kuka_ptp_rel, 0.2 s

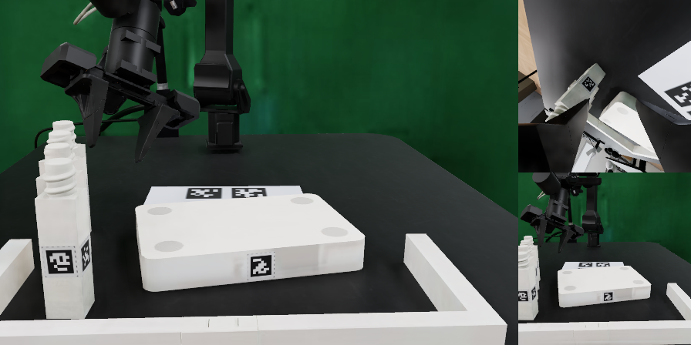R joints -27 87 51 -19 -9 122, 350 -147 86, 58 -12 -81, -42 81 -42, 56. Camera 1009 -67 230, -96 13 -26, 13 99 1

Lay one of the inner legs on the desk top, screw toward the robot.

PTP_REL {A1 -1.14, A2 1.35, A3 -0.58, A4 5.53, A5 0.12, A6 20.89}
GRIP(56.5)
